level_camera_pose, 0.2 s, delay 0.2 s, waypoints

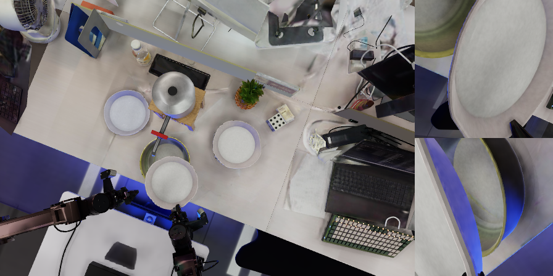R -111 1320 -178, -18 72 67, 17 69 -70, 3. L -266 1264 -119, 67 72 20, 69 -70 20, 32. Camera 1514, 0 100 7, 100 0 0
R472830206482572567517569430003 L434816220567572520569430520032

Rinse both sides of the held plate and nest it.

R472830206484572568516570430000 L438824221567572520569430520032
